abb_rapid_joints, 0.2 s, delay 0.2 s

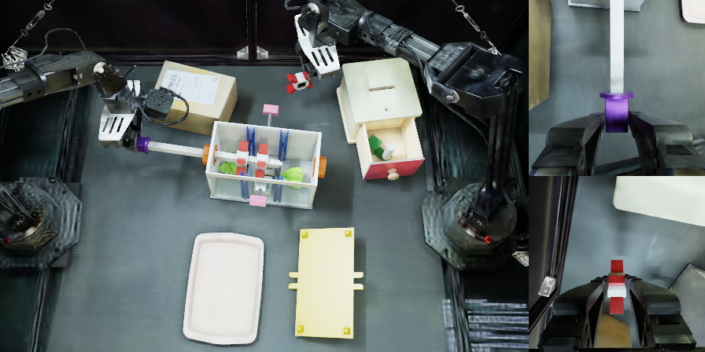R joints -45 24 -10 1 77 118, 321 -128 121, -1 -1 -100, -95 -31 1, 18. L joints 44 -9 36 -17 66 57, 152 242 113, -22 -17 -96, -97 13 20, 24. Camera -308 -24 1066, 37 0 -93, 0 -100 0
T_ROB_R: MoveAbsJ [-44.8,23.5,-10.3,0.8,76.9,117.8], vmax, fine, tool0;
T_ROB_R: g_MoveTo 17.8;
T_ROB_L: MoveAbsJ [44.4,-8.7,35.5,-16.9,65.7,57.1], vmax, fine, tool0;
T_ROB_L: g_MoveTo 23.9;

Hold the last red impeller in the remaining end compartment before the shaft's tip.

T_ROB_R: MoveAbsJ [-33.5,11.0,-10.9,0.7,89.0,96.9], vmax, fine, tool0;
T_ROB_R: g_MoveTo 0.0;
T_ROB_L: MoveAbsJ [38.4,-14.2,41.1,-9.6,56.8,49.5], vmax, fine, tool0;
T_ROB_L: g_MoveTo 0.0;
